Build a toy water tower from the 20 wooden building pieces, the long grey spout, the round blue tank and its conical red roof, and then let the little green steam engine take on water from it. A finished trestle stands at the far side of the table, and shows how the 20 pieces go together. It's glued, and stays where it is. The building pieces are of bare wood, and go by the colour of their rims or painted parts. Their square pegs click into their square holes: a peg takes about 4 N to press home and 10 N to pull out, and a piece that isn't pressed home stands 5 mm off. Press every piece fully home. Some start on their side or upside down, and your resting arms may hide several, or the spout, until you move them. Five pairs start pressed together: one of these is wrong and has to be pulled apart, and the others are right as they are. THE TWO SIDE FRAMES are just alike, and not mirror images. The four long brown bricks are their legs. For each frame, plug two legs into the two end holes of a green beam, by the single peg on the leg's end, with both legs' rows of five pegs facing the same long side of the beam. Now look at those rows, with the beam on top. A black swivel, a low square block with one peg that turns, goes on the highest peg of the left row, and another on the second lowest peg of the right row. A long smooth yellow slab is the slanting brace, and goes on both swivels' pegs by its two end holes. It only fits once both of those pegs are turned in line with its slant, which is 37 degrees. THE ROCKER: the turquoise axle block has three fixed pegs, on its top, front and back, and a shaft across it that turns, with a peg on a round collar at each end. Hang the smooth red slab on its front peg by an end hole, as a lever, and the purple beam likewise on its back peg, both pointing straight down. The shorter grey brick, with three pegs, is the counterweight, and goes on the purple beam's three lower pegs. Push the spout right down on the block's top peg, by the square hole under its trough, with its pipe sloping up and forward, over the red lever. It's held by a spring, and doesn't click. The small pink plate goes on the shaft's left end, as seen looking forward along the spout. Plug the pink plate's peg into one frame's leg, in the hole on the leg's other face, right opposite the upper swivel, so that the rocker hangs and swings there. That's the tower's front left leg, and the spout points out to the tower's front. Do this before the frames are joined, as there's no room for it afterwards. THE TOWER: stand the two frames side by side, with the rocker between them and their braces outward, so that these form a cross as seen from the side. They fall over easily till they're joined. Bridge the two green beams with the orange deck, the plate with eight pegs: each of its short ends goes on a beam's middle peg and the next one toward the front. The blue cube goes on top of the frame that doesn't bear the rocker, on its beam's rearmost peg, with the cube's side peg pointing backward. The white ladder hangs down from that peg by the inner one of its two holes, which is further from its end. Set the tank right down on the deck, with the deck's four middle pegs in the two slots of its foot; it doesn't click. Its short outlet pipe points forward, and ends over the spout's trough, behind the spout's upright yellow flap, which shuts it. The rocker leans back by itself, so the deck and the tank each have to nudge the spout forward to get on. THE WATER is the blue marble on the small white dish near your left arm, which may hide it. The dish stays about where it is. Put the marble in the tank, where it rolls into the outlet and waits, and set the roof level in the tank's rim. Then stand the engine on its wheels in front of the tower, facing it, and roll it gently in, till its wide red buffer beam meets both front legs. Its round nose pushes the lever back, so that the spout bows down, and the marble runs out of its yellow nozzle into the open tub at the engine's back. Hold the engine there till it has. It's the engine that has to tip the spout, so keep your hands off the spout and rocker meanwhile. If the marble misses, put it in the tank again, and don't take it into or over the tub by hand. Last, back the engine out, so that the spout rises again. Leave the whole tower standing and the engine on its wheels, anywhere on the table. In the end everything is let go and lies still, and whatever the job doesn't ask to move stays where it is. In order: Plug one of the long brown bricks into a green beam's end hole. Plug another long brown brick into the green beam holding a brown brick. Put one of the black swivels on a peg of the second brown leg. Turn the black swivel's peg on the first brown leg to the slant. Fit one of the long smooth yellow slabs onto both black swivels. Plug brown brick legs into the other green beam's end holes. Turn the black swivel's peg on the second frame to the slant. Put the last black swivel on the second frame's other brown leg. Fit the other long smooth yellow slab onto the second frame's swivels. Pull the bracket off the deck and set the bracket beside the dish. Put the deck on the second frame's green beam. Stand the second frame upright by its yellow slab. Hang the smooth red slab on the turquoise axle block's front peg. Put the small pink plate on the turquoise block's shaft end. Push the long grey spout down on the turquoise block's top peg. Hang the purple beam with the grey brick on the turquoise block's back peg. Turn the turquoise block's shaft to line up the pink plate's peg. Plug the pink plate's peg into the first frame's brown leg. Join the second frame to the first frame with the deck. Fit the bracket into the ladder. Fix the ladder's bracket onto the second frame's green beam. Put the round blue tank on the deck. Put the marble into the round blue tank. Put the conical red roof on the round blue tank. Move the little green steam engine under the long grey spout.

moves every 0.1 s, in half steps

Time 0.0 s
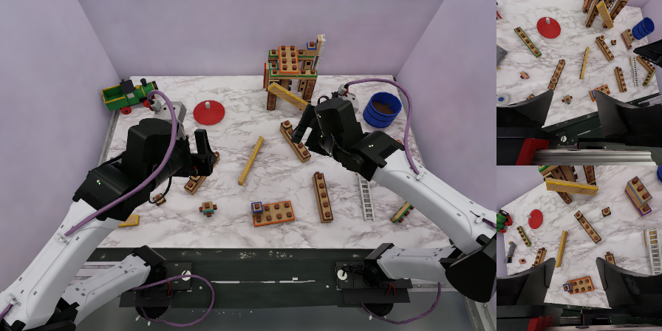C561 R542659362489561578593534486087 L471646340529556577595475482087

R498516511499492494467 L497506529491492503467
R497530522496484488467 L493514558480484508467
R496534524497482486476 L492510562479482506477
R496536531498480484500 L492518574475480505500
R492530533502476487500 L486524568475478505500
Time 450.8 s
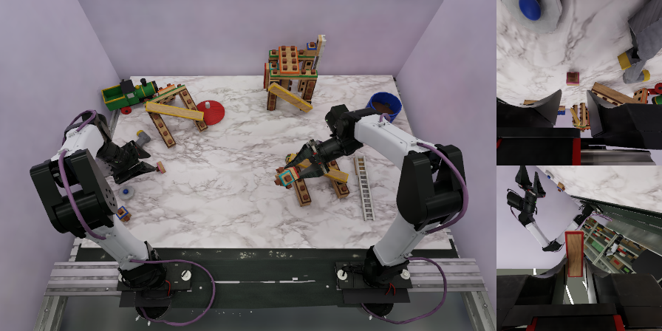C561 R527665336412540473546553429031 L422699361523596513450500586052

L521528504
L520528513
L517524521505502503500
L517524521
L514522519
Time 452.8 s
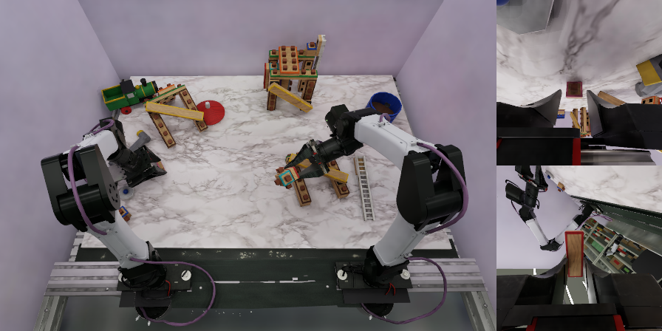C561 R527665336412540473546553429031 L427709363522597513449500586046

L500500500498500499460
L500500500498500499461
L500500500498500499470
L500500500500500500470
L500500500500500500470
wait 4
R495494504 L502474501
R491488511 L502448501
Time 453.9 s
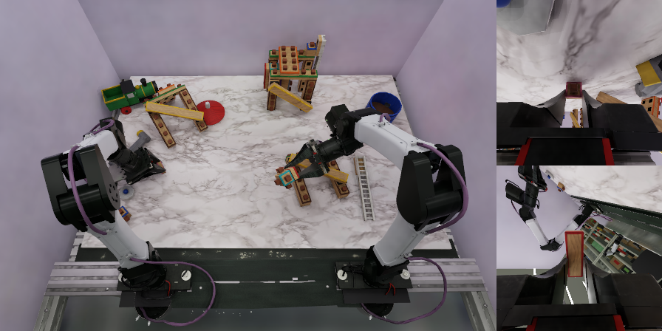C561 R527665336412540473546553429031 L427709363522597513449500586031

R483484511498498499490 L509428482
R478484507 L517412463504502501490
R480492501493496496490 L520420456
R476494496492496494490 L532418456517510497490
R474492499492496494490 L545426458525518495490
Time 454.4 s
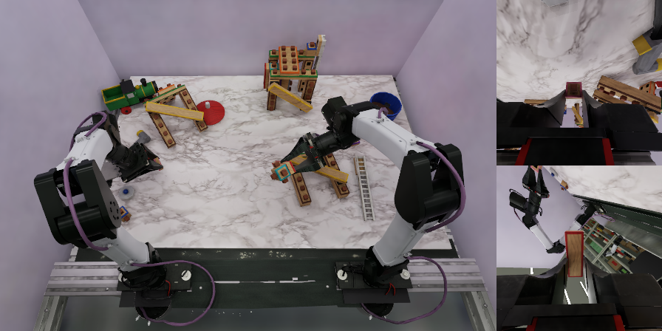C561 R524661339412540473547556432031 L429696359521596517450496586031

R471490497492494494490 L555428467533526493490
R471490497493494493490 L559418484542532492490
R472492496491494492490 L554416498546536492490
R471492493491496492490 L551420503548538493490
R471494493489496491490 L552424501549538494490
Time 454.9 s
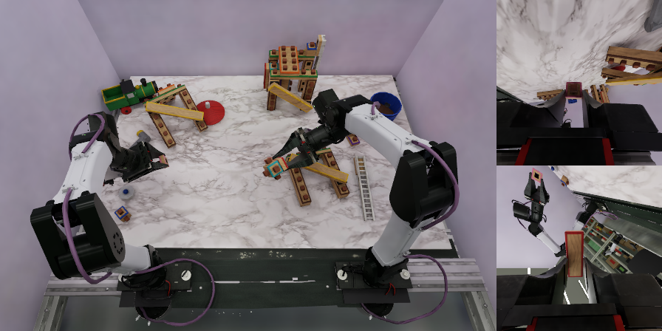C561 R518657339414540469550556434031 L438684356528591532463479591031

R469494492491496492490 L552420501553538497490
R470496495492496490490 L552418501555538496490
R470498495492496490490 L550416500557540497490
R468498493492496490490 L550418497556540499490
R468500493494496491490 L550418493558540500490
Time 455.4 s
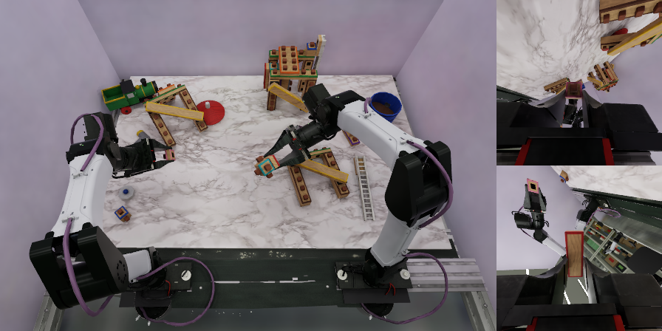C561 R513654338415541466552555435031 L446672354536580548480457588031

R467500492494496491490 L550420490559540501490
R467502492494496491490 L548420489559540501490
R467502492494496491490 L547424488560540504490
R467504492494496491490 L545426489560542504490
R467504492496496492490 L545430487559542505490
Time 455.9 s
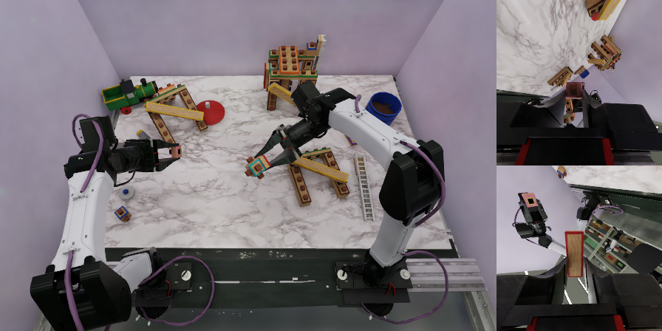C561 R508652337417542463555553436031 L452662352545567559495436577031

R466506494496496492490 L544430488560540507490
R464508493497496493490 L544434488562540508490
R463508495499496494490 L542436487563540506490
R462510492499498494490 L539436488565540507490
R463510495501498496490 L538438487565540507490
